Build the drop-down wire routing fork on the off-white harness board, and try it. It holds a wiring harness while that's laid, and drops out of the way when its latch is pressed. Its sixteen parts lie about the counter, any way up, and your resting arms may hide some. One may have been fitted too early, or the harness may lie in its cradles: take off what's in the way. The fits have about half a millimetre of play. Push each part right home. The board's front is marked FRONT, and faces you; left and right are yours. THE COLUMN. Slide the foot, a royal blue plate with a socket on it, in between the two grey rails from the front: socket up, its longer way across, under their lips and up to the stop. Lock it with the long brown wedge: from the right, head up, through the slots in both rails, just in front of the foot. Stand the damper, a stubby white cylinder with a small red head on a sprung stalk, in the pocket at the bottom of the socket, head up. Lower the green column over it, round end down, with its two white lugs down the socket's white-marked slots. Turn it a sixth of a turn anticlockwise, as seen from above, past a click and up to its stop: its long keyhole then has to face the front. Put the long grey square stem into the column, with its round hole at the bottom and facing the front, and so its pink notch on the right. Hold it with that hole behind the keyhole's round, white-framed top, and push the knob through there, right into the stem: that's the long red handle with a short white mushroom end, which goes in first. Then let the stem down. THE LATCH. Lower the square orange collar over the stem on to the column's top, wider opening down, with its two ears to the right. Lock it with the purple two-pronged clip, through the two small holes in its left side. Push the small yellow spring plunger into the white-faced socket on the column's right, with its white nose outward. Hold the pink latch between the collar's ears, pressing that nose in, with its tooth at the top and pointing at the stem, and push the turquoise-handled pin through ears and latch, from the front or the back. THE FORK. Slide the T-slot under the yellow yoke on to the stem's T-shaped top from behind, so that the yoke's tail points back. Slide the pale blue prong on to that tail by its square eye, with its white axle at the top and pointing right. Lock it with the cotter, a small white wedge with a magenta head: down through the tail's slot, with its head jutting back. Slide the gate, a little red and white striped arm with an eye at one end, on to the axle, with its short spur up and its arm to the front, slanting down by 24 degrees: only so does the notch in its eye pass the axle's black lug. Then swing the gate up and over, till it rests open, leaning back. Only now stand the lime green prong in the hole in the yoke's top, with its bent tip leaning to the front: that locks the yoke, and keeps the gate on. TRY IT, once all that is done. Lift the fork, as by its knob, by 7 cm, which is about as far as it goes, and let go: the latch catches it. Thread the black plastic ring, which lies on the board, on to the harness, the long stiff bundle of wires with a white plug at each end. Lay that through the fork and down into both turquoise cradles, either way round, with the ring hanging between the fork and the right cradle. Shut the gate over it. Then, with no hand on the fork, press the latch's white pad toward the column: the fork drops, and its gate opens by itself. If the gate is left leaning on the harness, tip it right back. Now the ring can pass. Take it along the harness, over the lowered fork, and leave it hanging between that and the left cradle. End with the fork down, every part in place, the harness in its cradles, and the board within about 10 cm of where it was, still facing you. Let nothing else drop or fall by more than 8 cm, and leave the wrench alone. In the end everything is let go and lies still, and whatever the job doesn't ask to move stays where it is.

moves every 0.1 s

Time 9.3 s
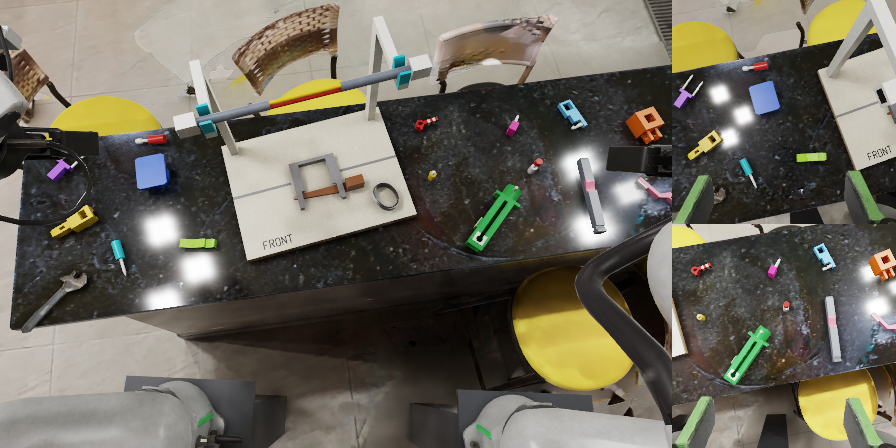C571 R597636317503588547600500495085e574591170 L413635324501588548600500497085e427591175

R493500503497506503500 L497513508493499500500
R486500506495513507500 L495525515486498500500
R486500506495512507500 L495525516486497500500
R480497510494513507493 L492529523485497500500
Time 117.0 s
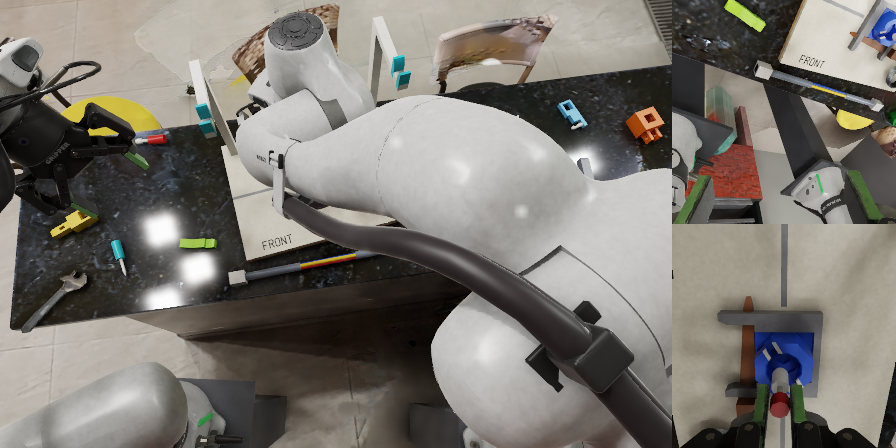C571 R488705352500600500473500596013e543582263 L427653315542590485573477564085e440569215

R501517500
R499519503
R498520504
R497520506
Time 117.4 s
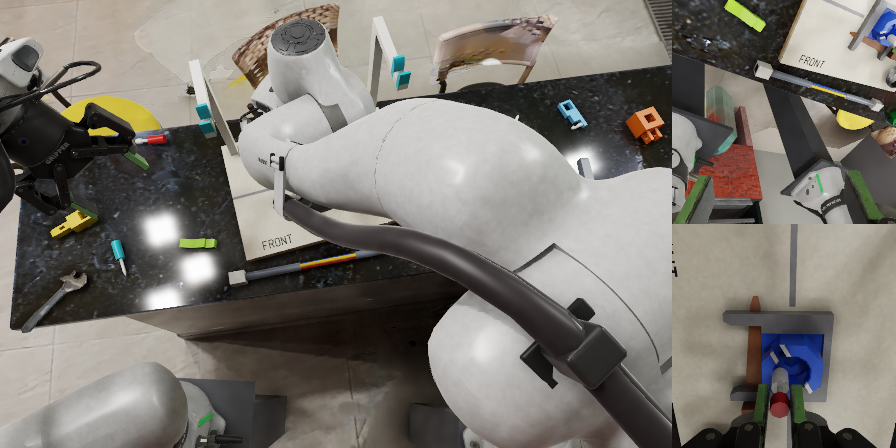C571 R489708351500600499473501596013e542582263 L427653315542590485573477564085e440569215

R497517506
R497515506
R497513506
R497512506
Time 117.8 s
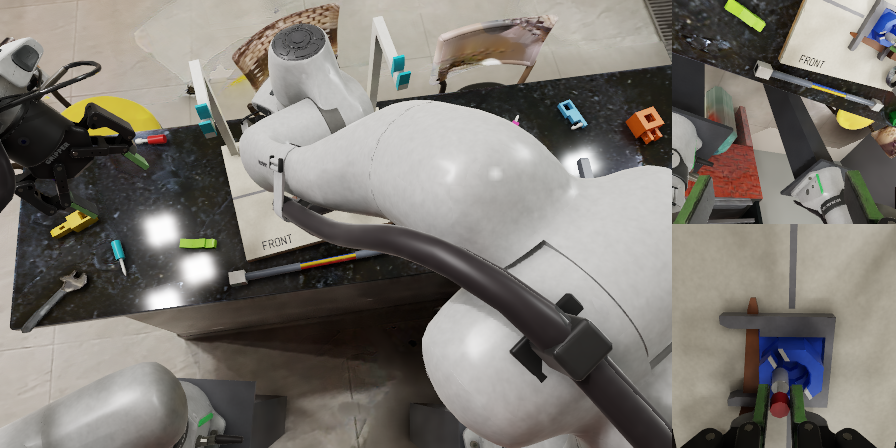C571 R489710351500600499473501596013e541583264 L427653315542590485573477564085e440569215

R497512506
R497512506
R496513506
R497513506
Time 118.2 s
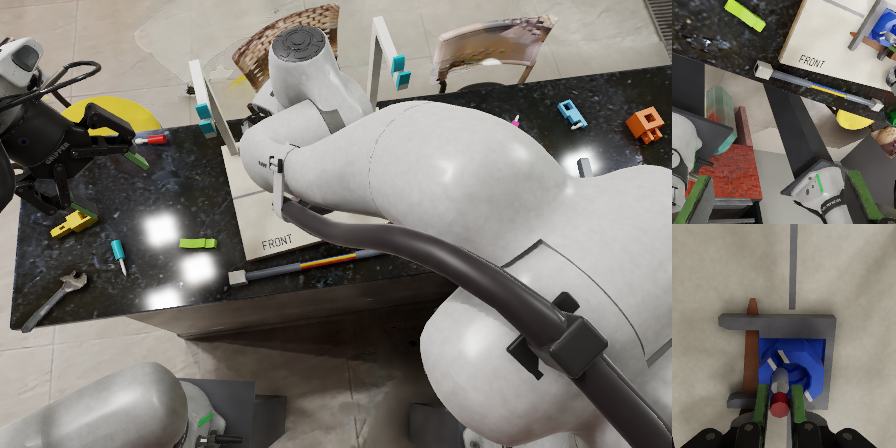C571 R489711351500600499473501596013e541583264 L427653315542590485573477564085e440569215

R497513506
R497513506
R497512506
R497511506
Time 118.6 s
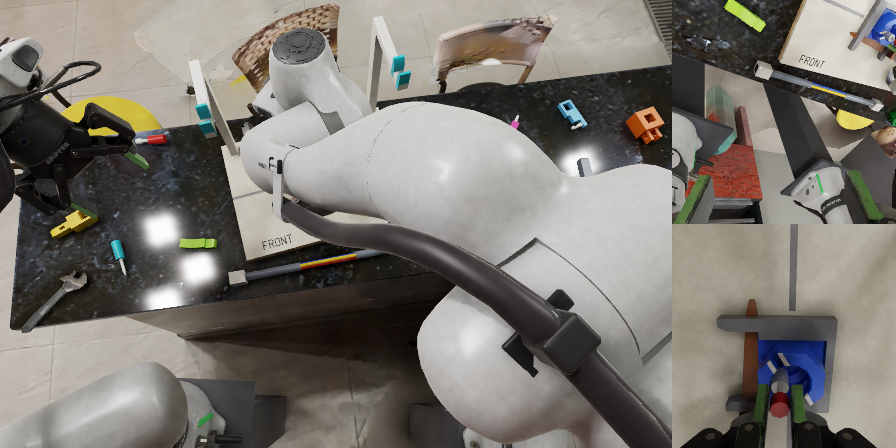C571 R489712351500600499473502596013e541584265 L427653315542590485573477564085e440569215

R497510506
R497509506
R497508505
R498506503
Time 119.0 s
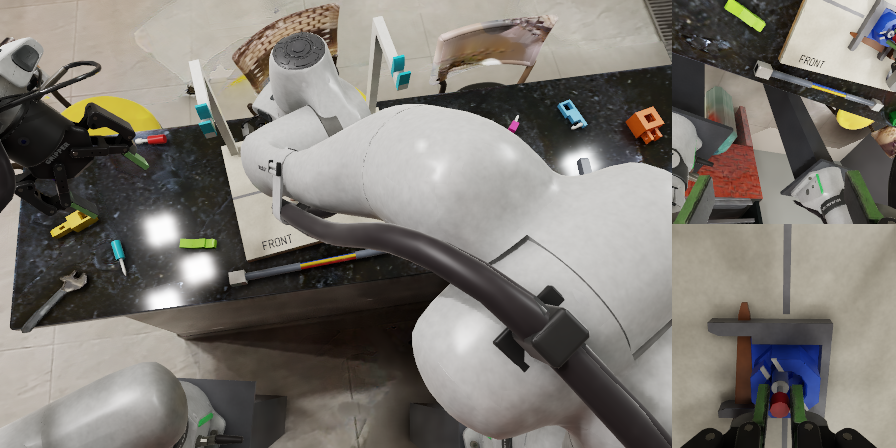C571 R488714352500600500473500596013e540585265 L427653315542590485573477564085e440569215

R499503502
hold
hold
hold
hold
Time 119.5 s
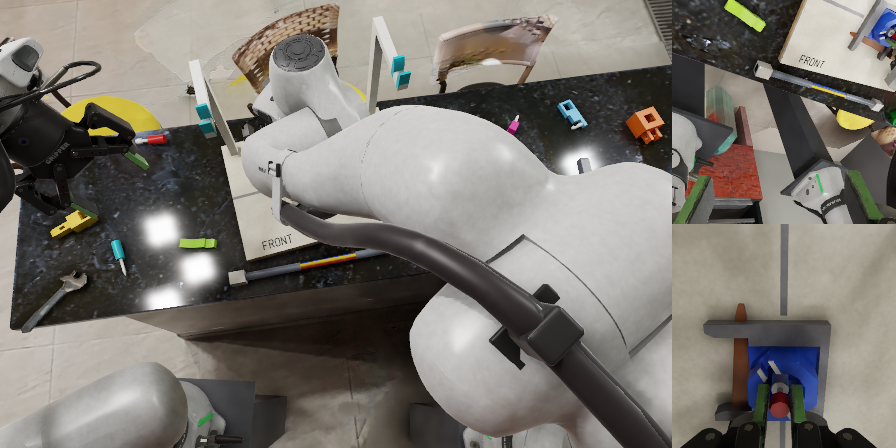C571 R488714352500600501473499596013e540585266 L427653315542590485573477564085e440569215

R500500500500500500514
R500500500500500500512
R500500499499500500512
hold
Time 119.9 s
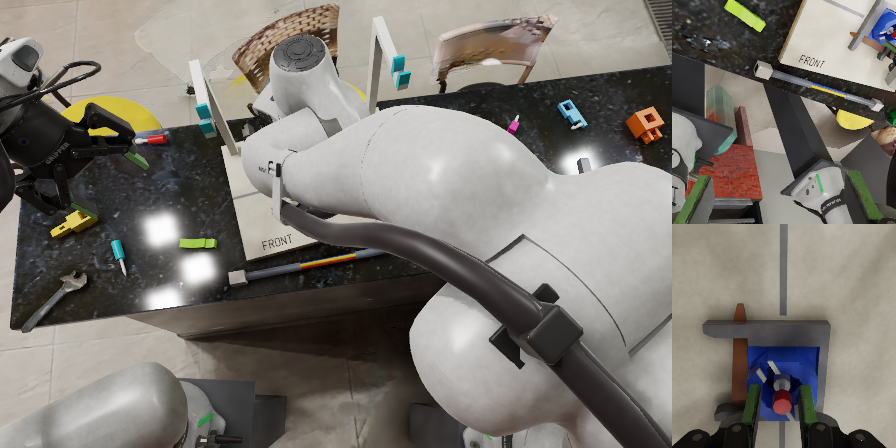C571 R488714352500600501473499596026e540585266 L427653315542590485573477564085e440569215

hold
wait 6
R500486500
R500473499
R511460496500498500500
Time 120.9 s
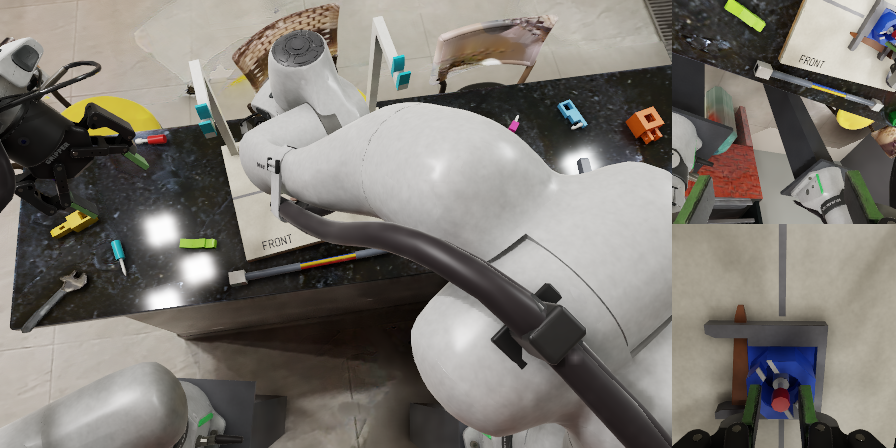C571 R487712353499600500473500596026e541584265 L427653315542590485573477564085e440569215

R524452492501495499500
R540461488502492498507
R552474482502491497507
R558488477502490497506
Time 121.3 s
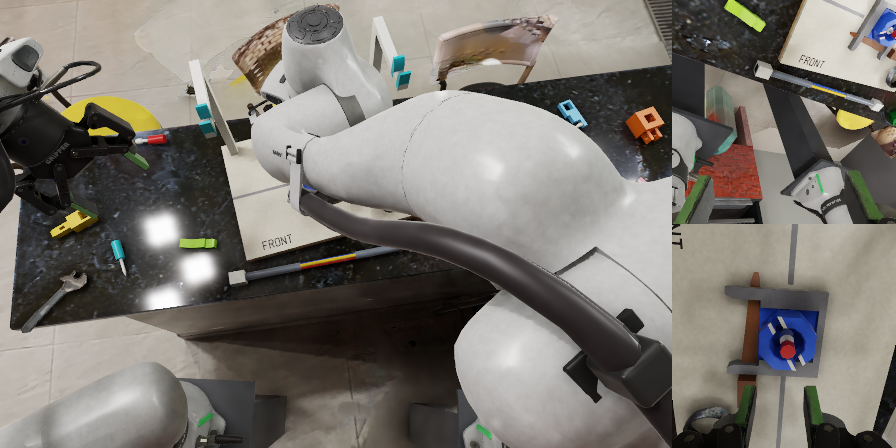C571 R495702352500600501466499594033e547579261 L427653315542590485573477564085e440569215

R545495479502492498500
R542498480503492498508
R543499481504491499508
R548499481504490499508
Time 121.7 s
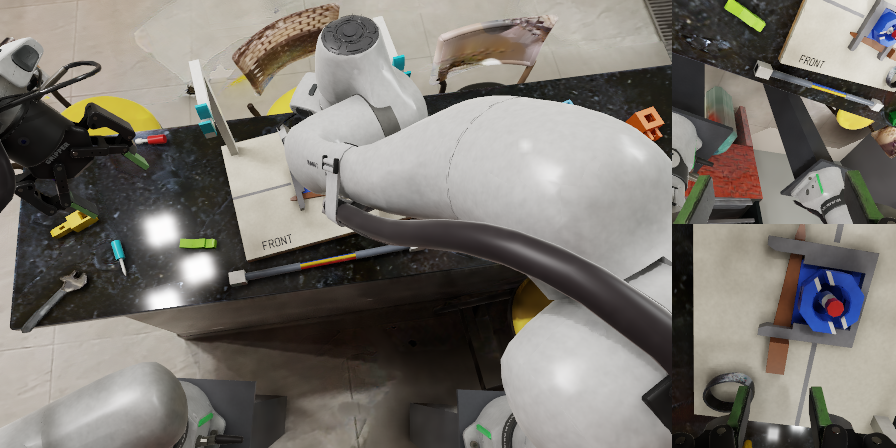C571 R508702348502600501459500591041e554575258 L427653315542590485573477564085e440569215

R538498484504492499500
R540497484504492499506
R541497483504491499506
R543498482504491500500
